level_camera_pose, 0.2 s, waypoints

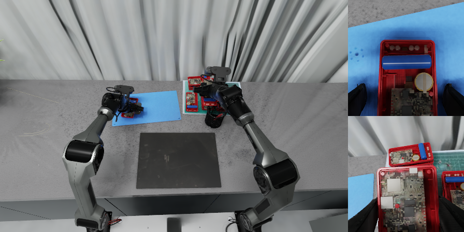R 163 635 569, -11 64 76, 99 11 5, 60. L -207 807 588, 5 84 54, 99 2 -12, 84. Camera 821, 2 83 56, 100 -2 0
R541659392489564576599511505060 L448702397505584554599502488084

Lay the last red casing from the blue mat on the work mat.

R543652401488557581599513506048
